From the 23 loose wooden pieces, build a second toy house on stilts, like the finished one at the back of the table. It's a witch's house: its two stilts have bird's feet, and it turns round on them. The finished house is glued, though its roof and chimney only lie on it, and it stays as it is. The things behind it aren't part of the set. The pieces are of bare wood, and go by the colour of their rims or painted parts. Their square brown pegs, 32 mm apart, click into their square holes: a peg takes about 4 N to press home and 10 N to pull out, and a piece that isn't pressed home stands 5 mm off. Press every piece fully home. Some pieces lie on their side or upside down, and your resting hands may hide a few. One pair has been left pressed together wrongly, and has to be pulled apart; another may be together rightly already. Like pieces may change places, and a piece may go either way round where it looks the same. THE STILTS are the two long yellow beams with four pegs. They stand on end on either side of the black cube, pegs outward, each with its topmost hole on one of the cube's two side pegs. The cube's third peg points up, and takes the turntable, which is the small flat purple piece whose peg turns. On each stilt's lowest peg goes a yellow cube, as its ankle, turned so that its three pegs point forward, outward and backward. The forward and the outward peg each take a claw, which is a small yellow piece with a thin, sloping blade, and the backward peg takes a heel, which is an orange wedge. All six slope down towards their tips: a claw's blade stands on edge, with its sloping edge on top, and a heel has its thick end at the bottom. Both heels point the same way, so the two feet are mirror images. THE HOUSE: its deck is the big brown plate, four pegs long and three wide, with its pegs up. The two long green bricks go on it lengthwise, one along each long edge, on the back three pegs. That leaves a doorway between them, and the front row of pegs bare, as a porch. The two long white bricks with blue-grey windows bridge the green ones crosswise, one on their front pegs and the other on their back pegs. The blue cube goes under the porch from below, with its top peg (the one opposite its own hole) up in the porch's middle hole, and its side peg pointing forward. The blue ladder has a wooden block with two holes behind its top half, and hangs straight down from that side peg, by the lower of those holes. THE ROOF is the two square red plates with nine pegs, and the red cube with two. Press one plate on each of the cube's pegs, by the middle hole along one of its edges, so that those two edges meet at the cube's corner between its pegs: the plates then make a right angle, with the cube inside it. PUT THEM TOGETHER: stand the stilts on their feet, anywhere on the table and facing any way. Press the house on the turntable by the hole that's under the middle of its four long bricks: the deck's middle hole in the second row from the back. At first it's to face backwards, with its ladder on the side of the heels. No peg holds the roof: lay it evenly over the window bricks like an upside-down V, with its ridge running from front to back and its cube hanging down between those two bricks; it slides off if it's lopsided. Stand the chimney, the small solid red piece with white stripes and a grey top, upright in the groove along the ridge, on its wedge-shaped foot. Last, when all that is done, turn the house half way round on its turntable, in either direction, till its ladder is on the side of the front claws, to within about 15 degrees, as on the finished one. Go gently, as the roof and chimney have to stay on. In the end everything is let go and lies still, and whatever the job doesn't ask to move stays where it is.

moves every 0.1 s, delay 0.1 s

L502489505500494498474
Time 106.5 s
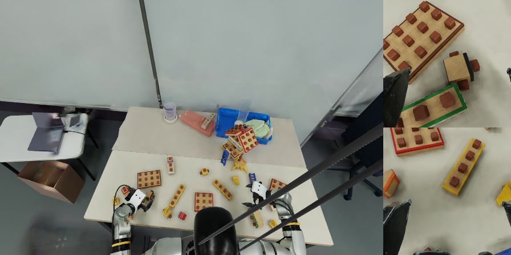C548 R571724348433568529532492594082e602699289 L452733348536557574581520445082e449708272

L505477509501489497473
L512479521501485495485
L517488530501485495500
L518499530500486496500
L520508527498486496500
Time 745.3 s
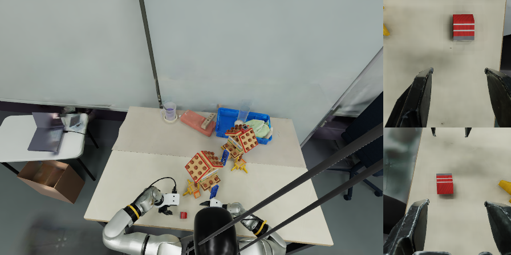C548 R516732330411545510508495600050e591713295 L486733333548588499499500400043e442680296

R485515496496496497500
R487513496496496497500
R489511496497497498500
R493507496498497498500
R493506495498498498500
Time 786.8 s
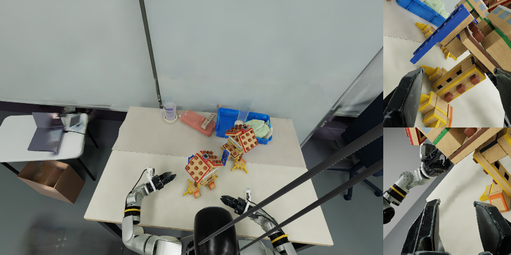C548 R541715341410500543530572562030e598707279 L485716370581501559542428444059e451707300

hold
hold
hold
hold
hold
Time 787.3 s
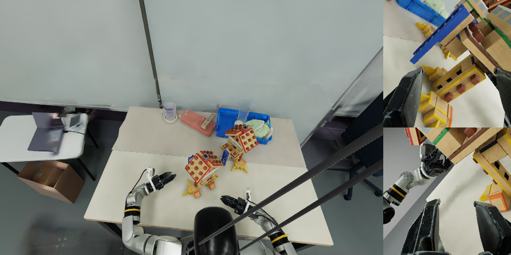C548 R541715341410500543530572562030e598707279 L485716370581501559542428444059e451707300

hold
hold
hold
hold
hold
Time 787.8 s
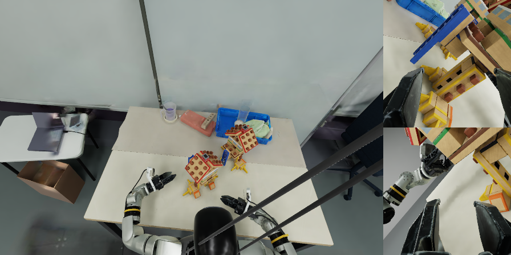C548 R541715341410500543530572562030e598707279 L485716370581501559542428444059e451707300

done
